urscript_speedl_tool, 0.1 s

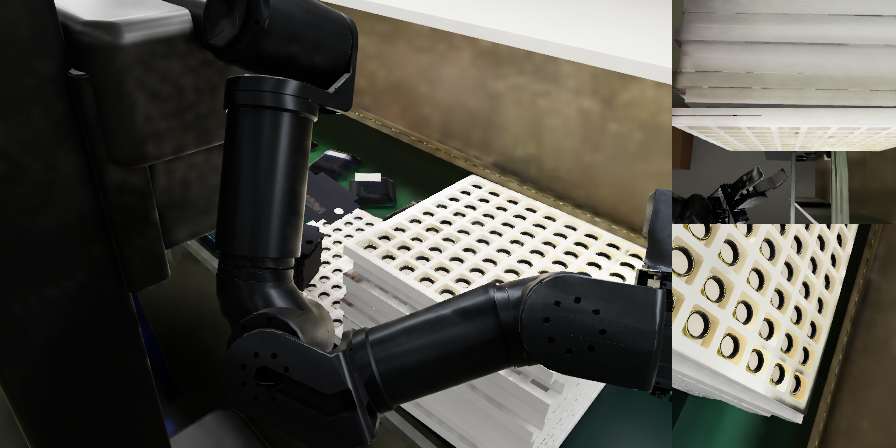R 339 445 500, 27 57 78, 94 2 -33, 107. L -71 444 830, 73 23 -64, 18 -97 -14, 2. Camera 707, 0 54 84, 100 0 0

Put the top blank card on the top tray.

speedl(in_tool([0.000, 0.000, 0.000, 0.00, 0.00, 0.00]), a=5) # right
rq_move(0) # right
speedl(in_tool([0.005, 0.156, 0.138, 0.24, -0.22, 0.08]), a=5) # left
rq_move(255) # left
